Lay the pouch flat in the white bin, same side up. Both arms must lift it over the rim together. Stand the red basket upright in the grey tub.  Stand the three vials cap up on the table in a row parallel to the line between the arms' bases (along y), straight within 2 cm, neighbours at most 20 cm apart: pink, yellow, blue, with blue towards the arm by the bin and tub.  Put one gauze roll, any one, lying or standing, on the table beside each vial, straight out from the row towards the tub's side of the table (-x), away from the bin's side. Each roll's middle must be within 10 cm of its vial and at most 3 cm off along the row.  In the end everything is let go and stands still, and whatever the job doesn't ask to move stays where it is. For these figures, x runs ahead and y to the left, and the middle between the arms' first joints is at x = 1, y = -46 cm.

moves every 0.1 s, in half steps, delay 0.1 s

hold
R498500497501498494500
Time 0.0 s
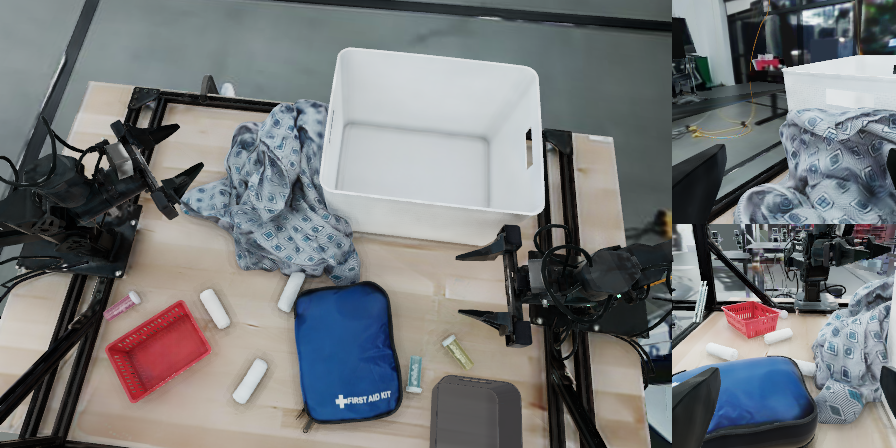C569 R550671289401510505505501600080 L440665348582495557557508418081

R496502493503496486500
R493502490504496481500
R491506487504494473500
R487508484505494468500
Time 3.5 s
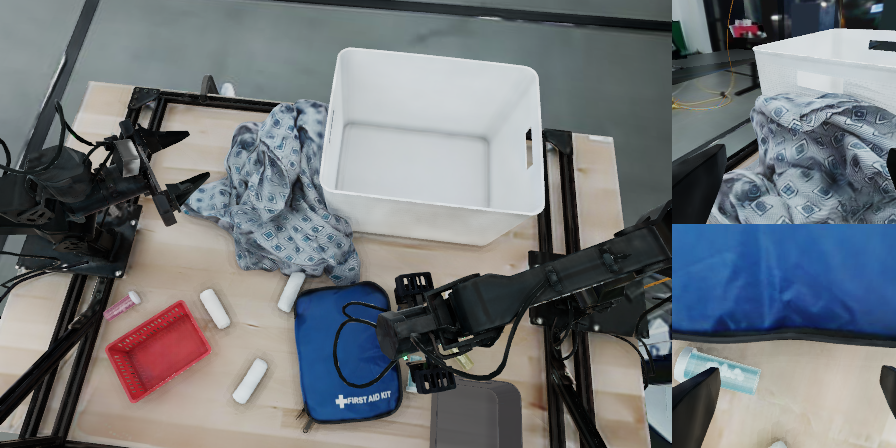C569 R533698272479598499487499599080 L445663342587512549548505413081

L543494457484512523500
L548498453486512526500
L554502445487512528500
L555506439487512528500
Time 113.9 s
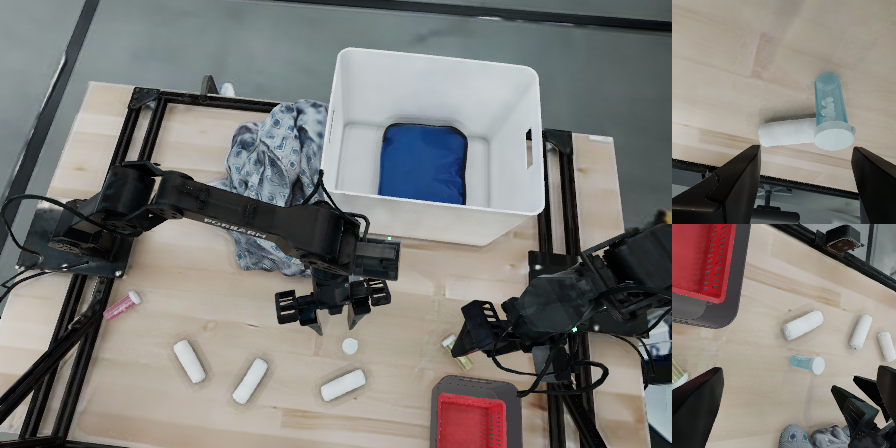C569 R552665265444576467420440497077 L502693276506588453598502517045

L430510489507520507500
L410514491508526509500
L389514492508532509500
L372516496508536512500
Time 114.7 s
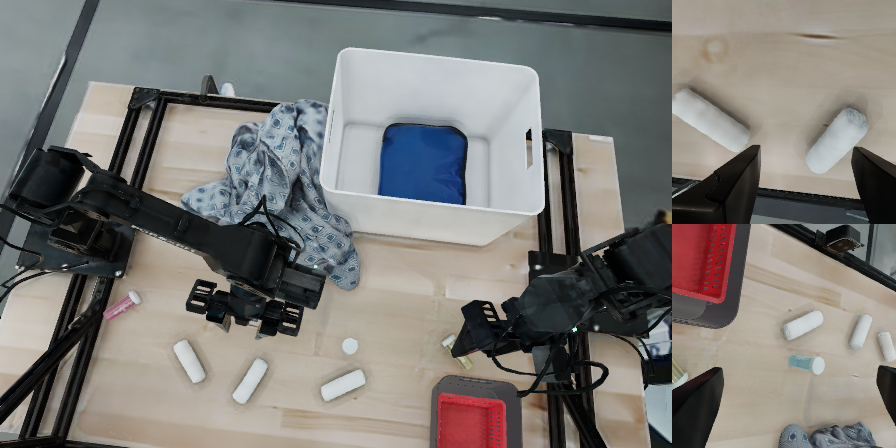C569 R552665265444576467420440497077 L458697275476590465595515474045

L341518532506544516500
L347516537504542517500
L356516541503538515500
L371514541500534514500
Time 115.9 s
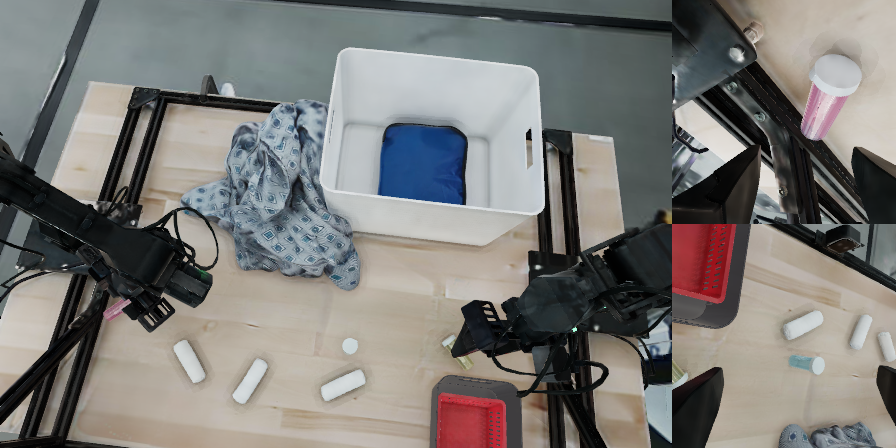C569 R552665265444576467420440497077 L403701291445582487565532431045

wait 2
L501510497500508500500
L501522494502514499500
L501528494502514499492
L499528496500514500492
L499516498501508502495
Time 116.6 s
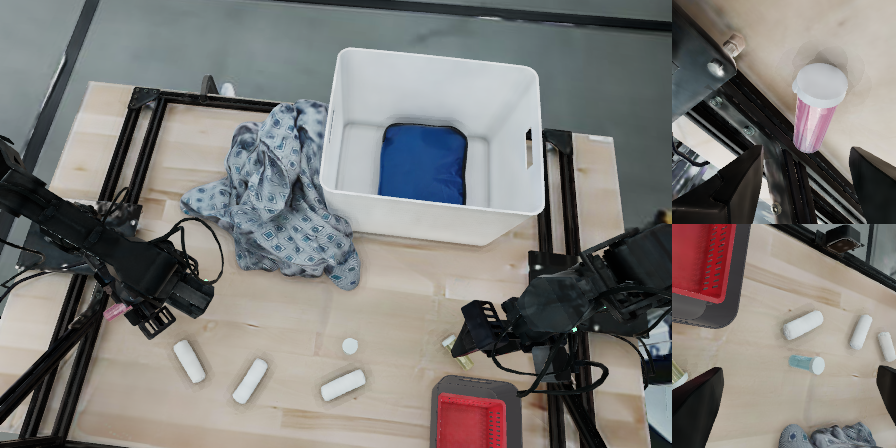C569 R552665265444576467420440497077 L403705289444583491559532426041

L497516499
L496520498500502500500
L496518498
L494516499
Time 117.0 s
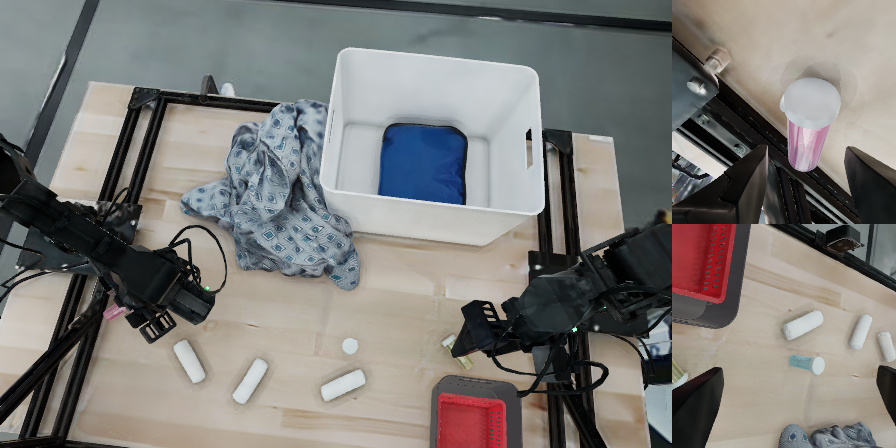C569 R552665265444576467420440497077 L403709289444583493557532424038

L493516500
L493516500
L494514502
L496512501
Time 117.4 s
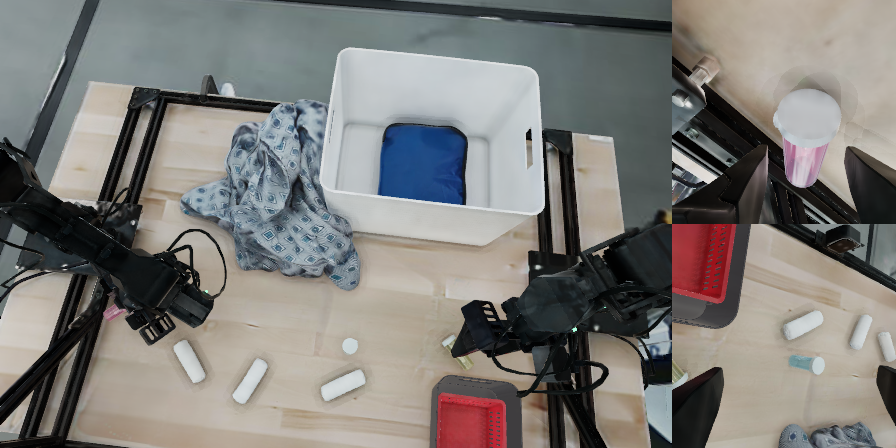C569 R552665265444576467420440497077 L402712289444583493556532424038

L496508501501500502494
L499502498501500502494
hold
hold
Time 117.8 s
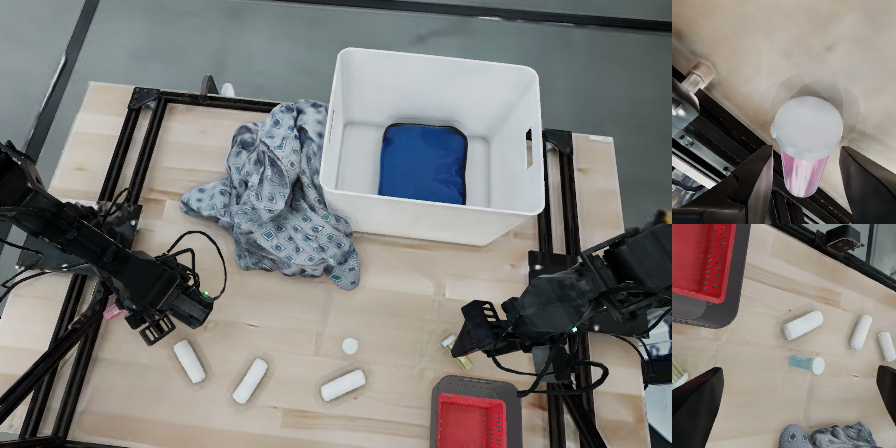C569 R552665265444576467420440497077 L401713289444582494556532423033

hold
hold
L500498500500500500479
L498496501500500500479
L500486500500500500487
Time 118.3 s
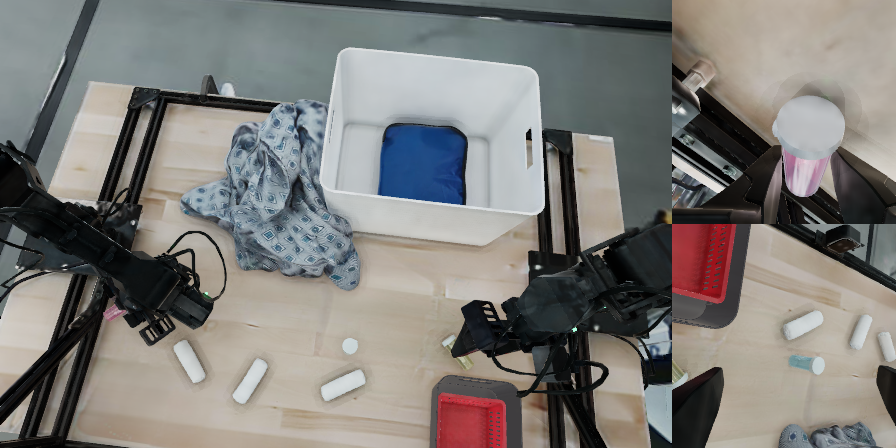C569 R552665265444576467420440497077 L401713289443582494556533424023

L500476500500500500490
L500470500499500498490
L501470502500500500490
L501484502
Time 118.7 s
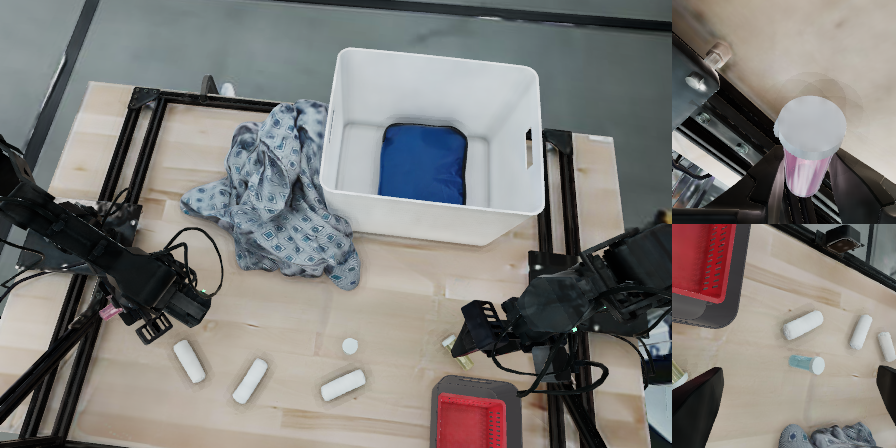C569 R552665265444576467420440497077 L401708289443582494556533424022

L500494500
hold
hold
hold
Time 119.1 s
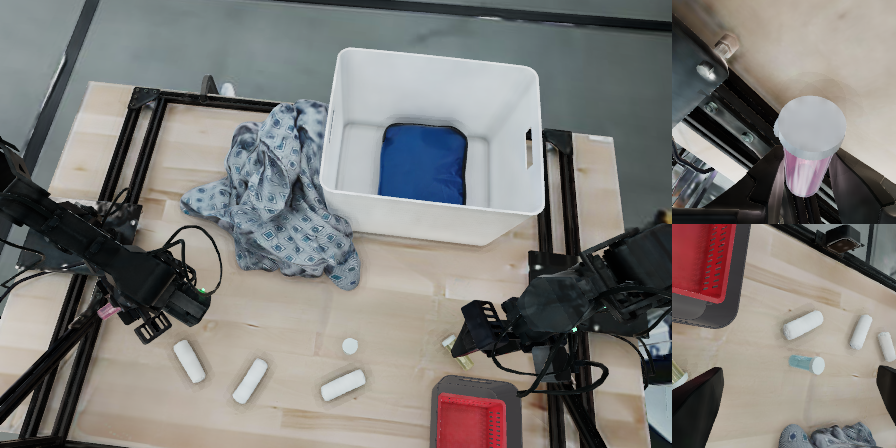C569 R552665265444576467420440497077 L402707289443582494556533424022

hold
L509500499503508486490
L519500497506516472490
L527498497507520467490
L527496497505518468490
L528494498504518466490
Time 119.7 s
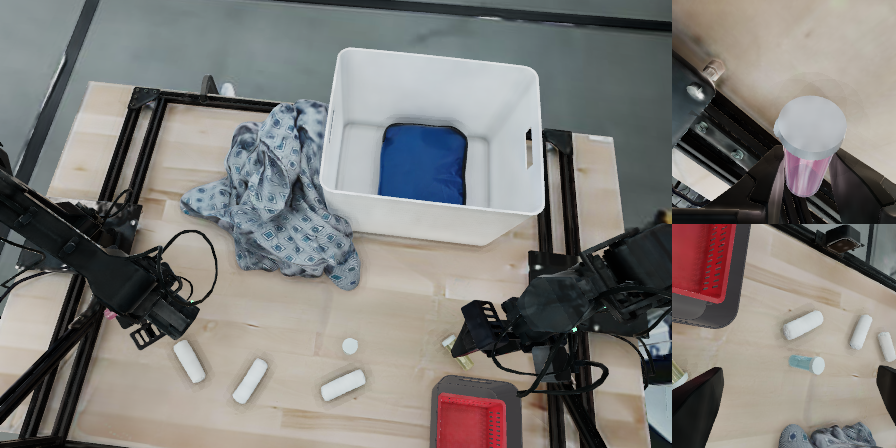C569 R552665265444576467420440497077 L405707288458591502552526419022

L527494497504518466490
L528494496504518466490
L528494498504518466490
L529494497501518466490
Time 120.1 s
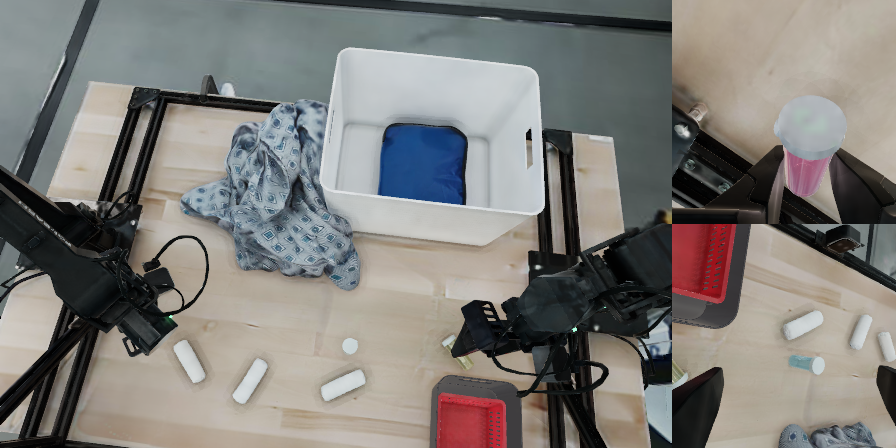C569 R552665265444576467420440497077 L410706288481598508546516413022

L528494496501518466490
L528494496499518467490
L528492496499518467490
L530494494501518466490
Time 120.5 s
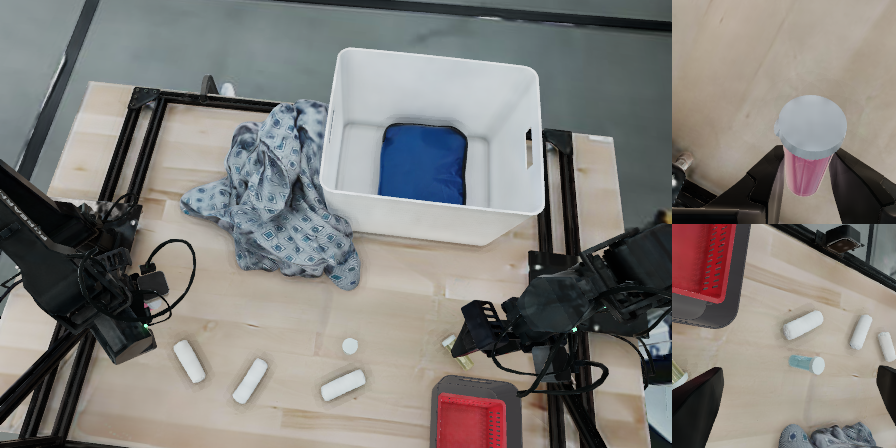C569 R552665265444576467420440497077 L416705287505599509537507407022

L529494493501520466490
L529496493499520467490
L530496494499520467490
L529496493501518466490
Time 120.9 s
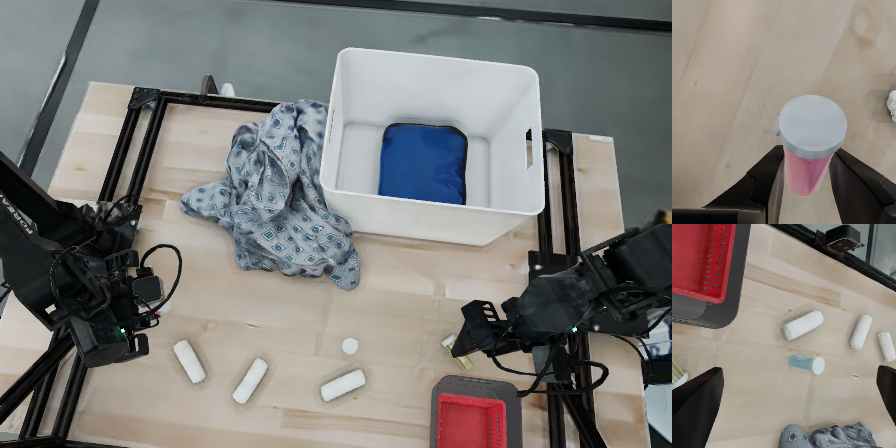C569 R552665265444576467420440497077 L421704286530595506524499403022

L528498491501516468490
L517500496501510480490
L517500496499510481490
L518500495502512477490
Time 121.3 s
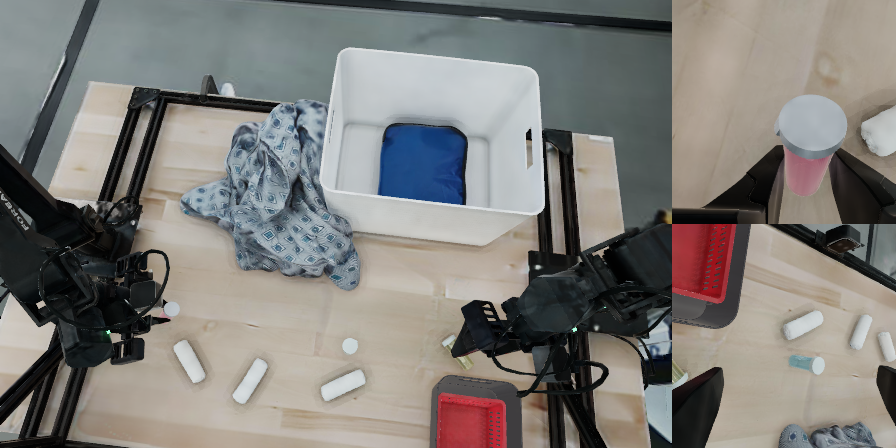C569 R552665265444576467420440497077 L426704285547588503513496401022

L517500493500512478490
L516498494501510480490
L514500496501510480490
L514500496501510480490
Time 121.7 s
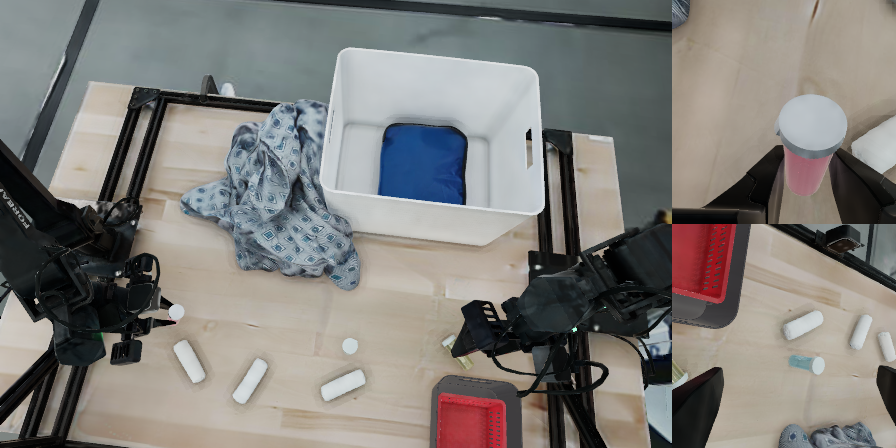C569 R552665265444576467420440497077 L429704284560580498504495400022

L511500498502508484490
L511500498501506487490
L509502496503506486490
L509500496502506484490
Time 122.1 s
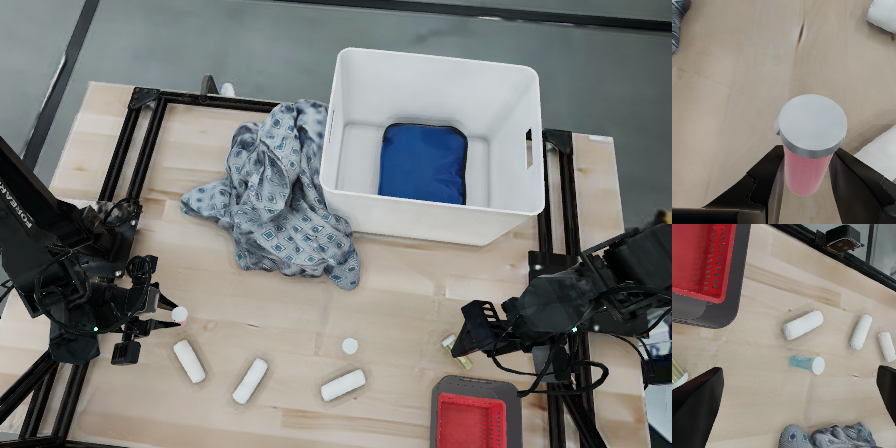C569 R552665265444576467420440497077 L432704283568573495498495400022

L509500499503506486490
L509502499502506489490
L508502497503506486490
L509500496502506484490
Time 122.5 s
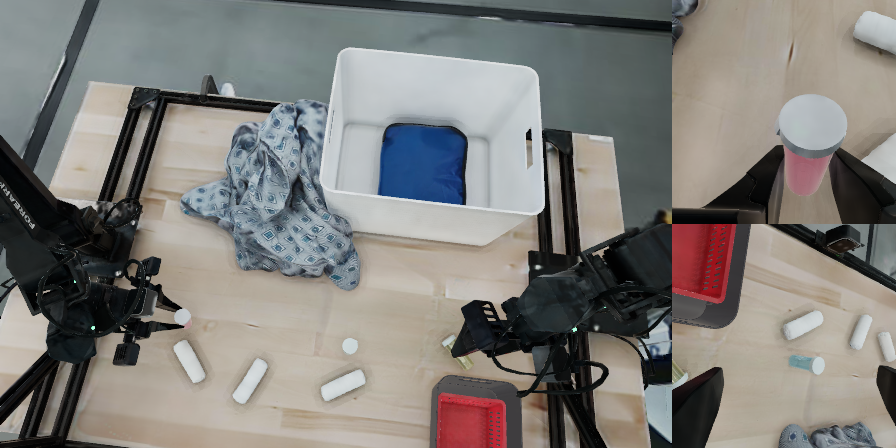C569 R552665265444576467420440497077 L433704282574566492493497400022

L511500498503506483490
L509500499504506485490
L506500498502504489490
L506500498503504486490
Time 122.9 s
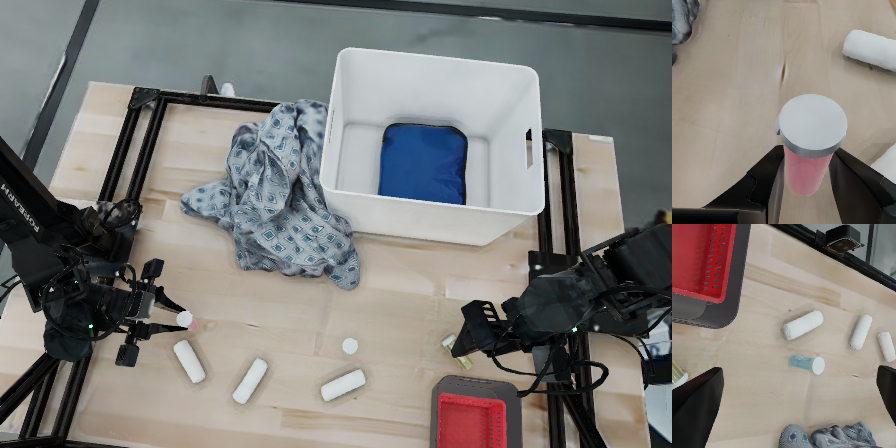C569 R552665265444576467420440497077 L435704281581558490488500401022

L508500497503506483490
L509500499505506482490
L506500501503504491490
hold
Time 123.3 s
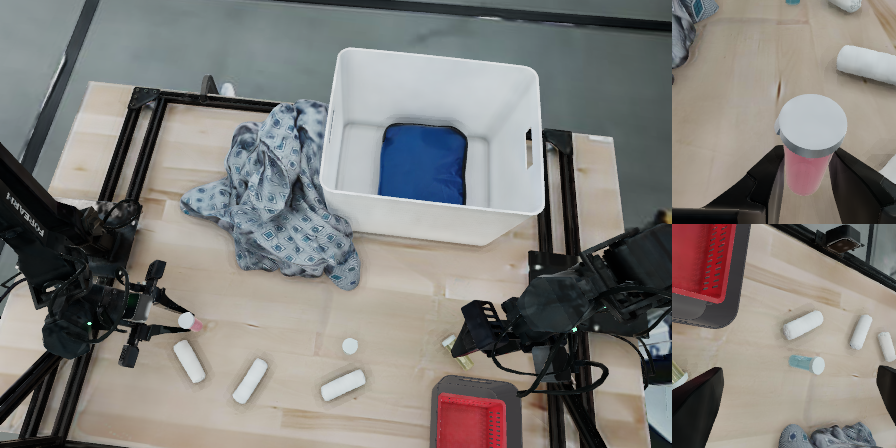C569 R552665265444576467420440497077 L437704281586549488484503401022

hold
hold
hold
L501512497
L502524496
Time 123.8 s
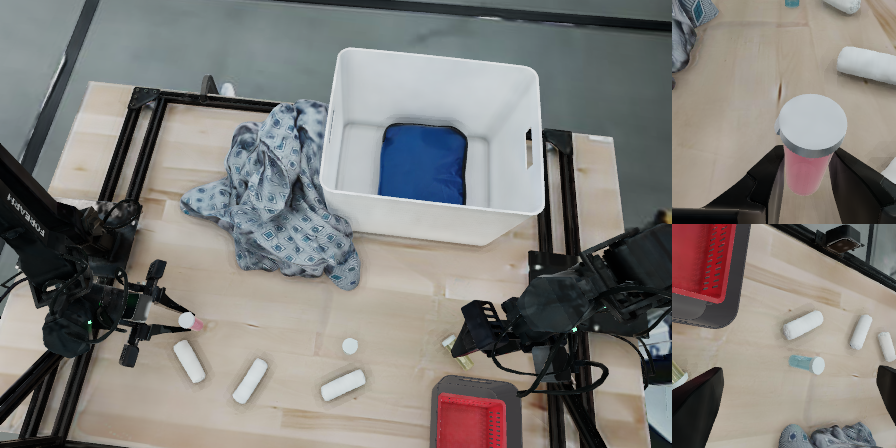C569 R552665265444576467420440497077 L437705281586549488484505401022

L502524496
L501520497
L500516500
L500512500
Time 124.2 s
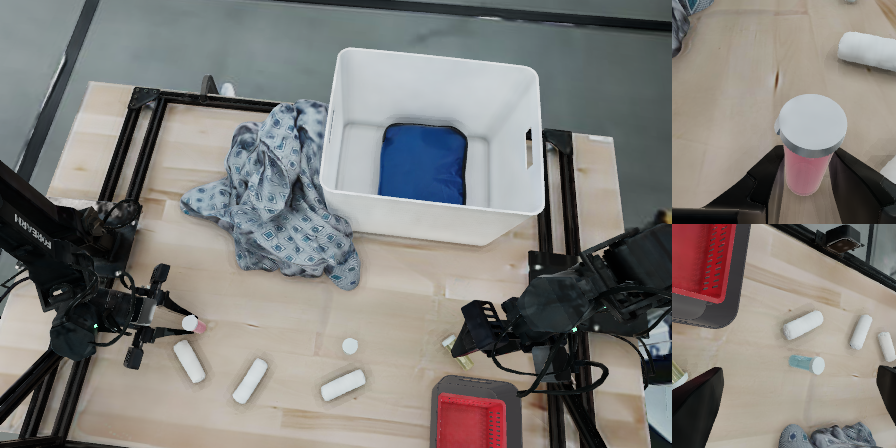C569 R552665265444576467420440497077 L437709280586549488484504401022

L500506500500500500509
hold
hold
hold
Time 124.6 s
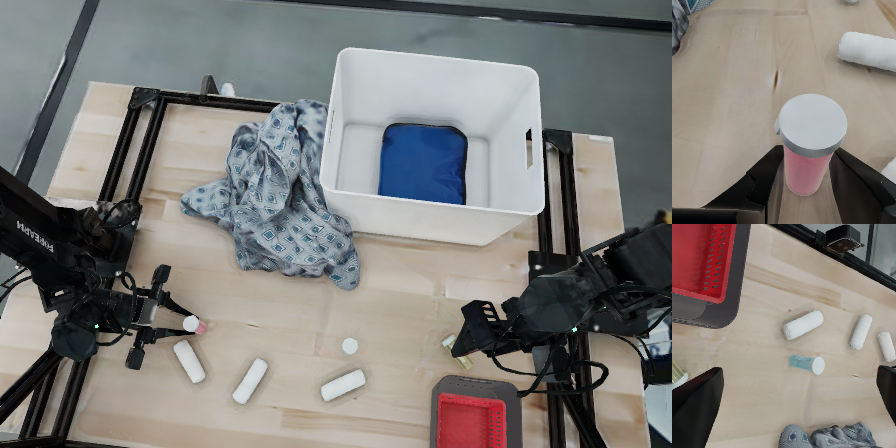C569 R552665265444576467420440497077 L438709280587548488484503401022

hold
L497500502502500499522
L497496502502500499522
L488488501500500500514
L484478501
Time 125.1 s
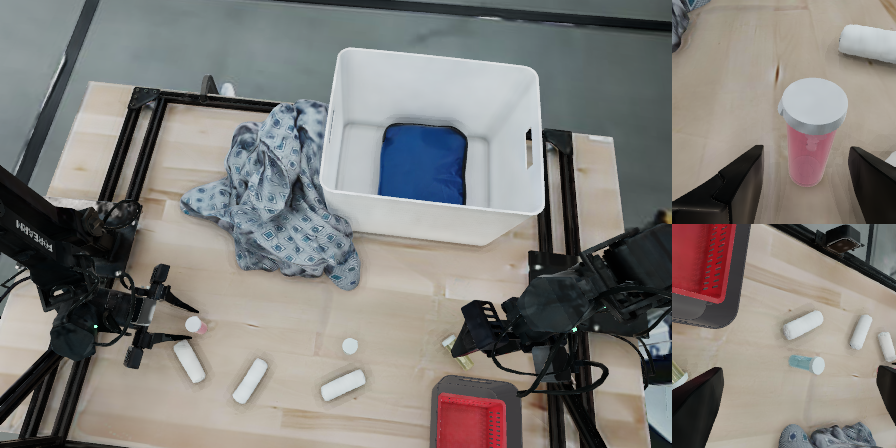C569 R552665265444576467420440497077 L437709281586549488483505402043

L481476501
L481476501
L483474499
L481474501
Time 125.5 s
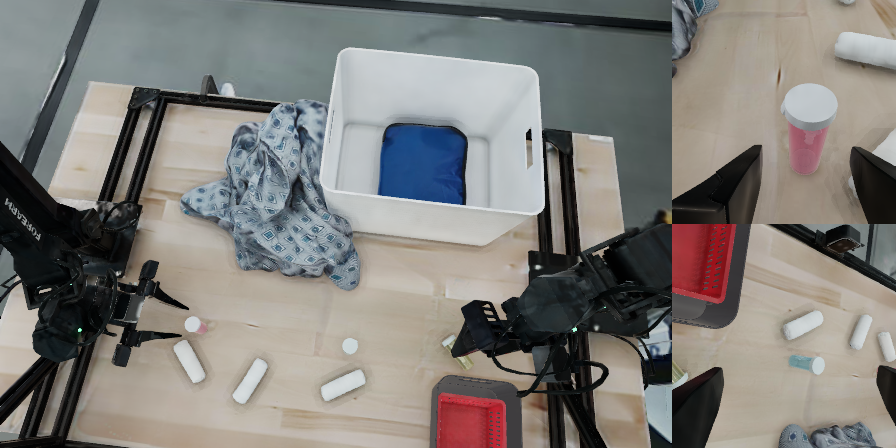C569 R552665265444576467420440497077 L433705281586549488483505402044

L481476501
L481476501
L490484499
L497492499
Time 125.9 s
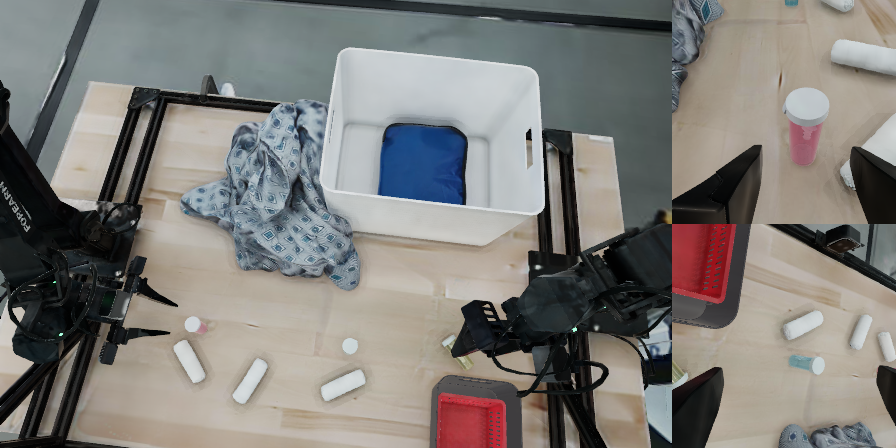C569 R552665265444576467420440497077 L429701282587549488484505401044

L501496497
L501496497
L502496499
L502496499
hold
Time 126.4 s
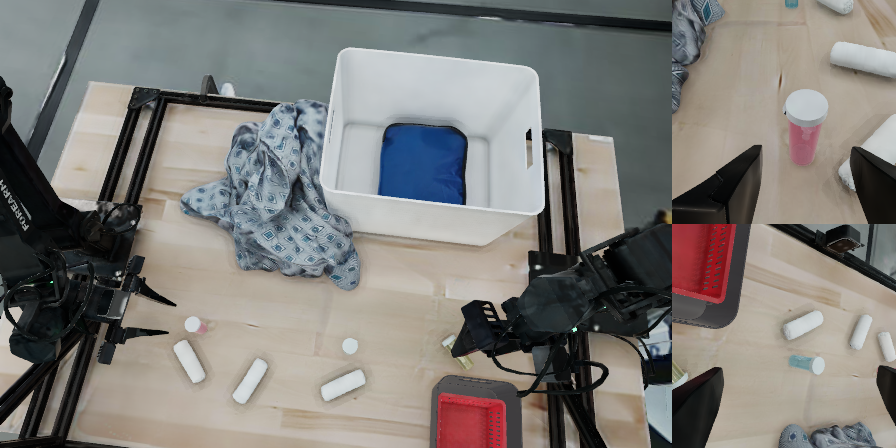C569 R552665265444576467420440497077 L429701282587548488484505401044

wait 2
L497488485498506504500
L491454453494518509500
L479404422487536513500
L468362423482550512500
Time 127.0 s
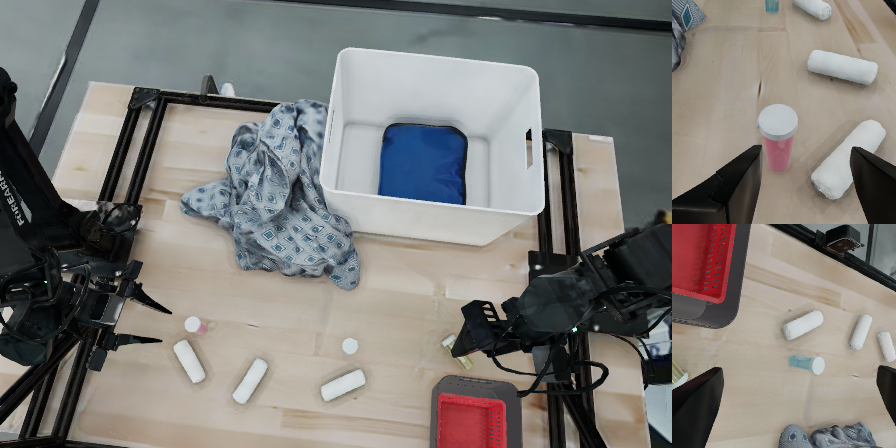C569 R552665265444576467420440497077 L428694276583551479476500403044

L457340447480554506500
L455352479483548499500
L466400499489534498500
L485458503494516499500
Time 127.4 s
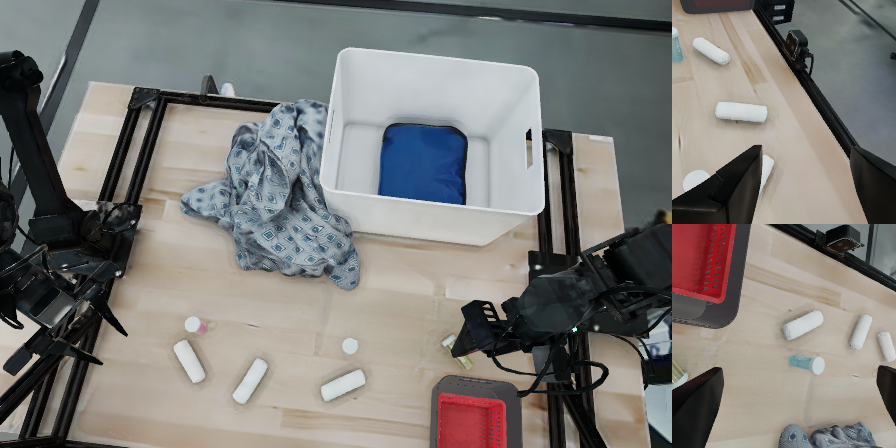C569 R552665265444576467420440497077 L420666266569550447445487417044

L496492501
hold
hold
hold
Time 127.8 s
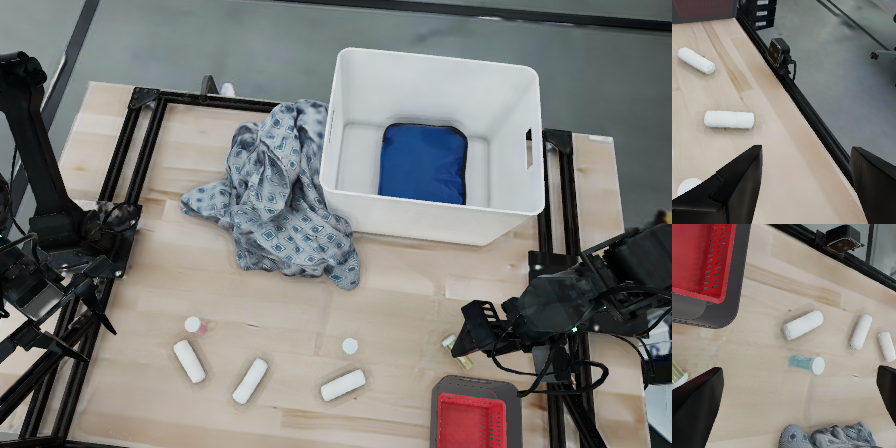C569 R552665265444576467420440497077 L419663266566549443442486420044

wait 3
R498504501502500499500
R497516502507494493500
R496532505512488485500
R497548507516480477500
R501560509518474469500
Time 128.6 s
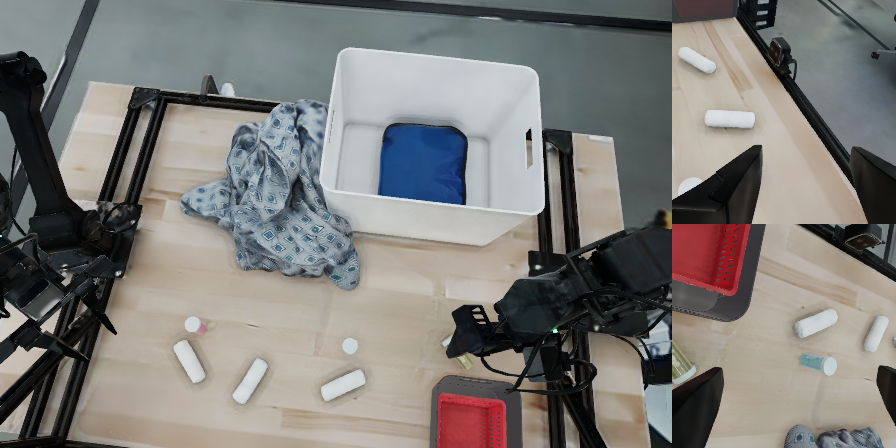C569 R551669265452581468416446489077 L419663267566549443442486420044

R503568512516470463500
R507572514510468457500
R511574517503466455500
R516570516496466455500
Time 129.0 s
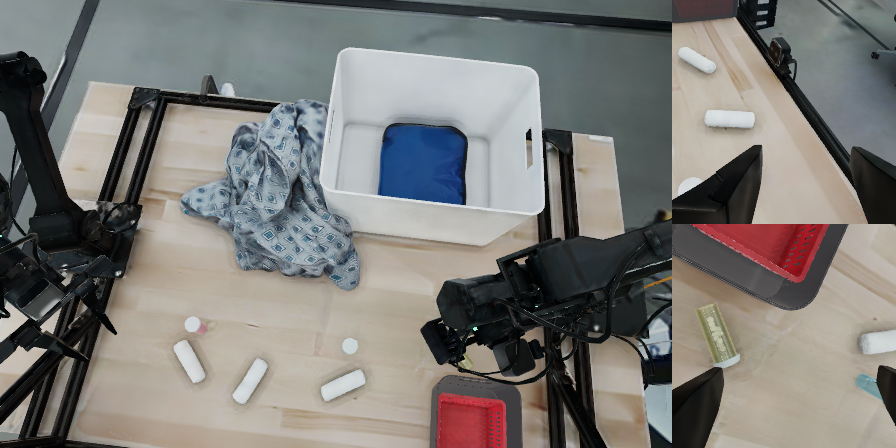C569 R552683268482593469410472467077 L419663267566549443442486420044

R520564516489468455500
R519558514481470457500
R519552511475474459500
R517542511471480464500
